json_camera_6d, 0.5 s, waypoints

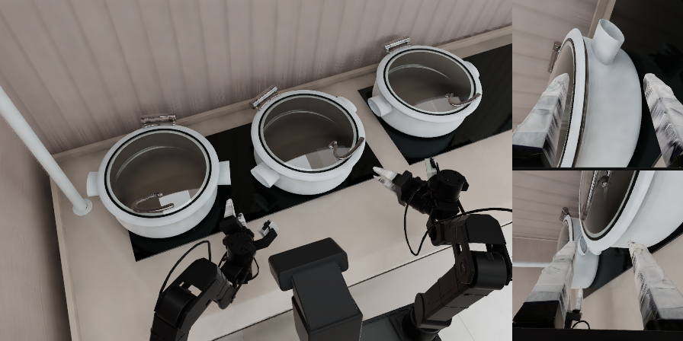R 323 12 1096, -66 -46 60, 36 50 79, 46. L -53 105 1102, -8 -71 70, 40 62 68, 62. Camera 1120, 0 -54 -84
{"right": {"position": [0.323, 0.012, 1.096], "rotation": [0.662, -0.733, 0.158, 0.363, 0.498, 0.787], "gripper": 0.046}, "left": {"position": [-0.053, 0.105, 1.102], "rotation": [0.913, -0.331, -0.240, 0.401, 0.616, 0.678], "gripper": 0.062}}

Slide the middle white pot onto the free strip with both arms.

{"right": {"position": [0.309, -0.040, 1.130], "rotation": [0.670, -0.625, 0.401, 0.138, 0.636, 0.759], "gripper": 0.045}, "left": {"position": [0.017, 0.056, 1.191], "rotation": [0.991, -0.126, -0.048, 0.117, 0.620, 0.775], "gripper": 0.062}}
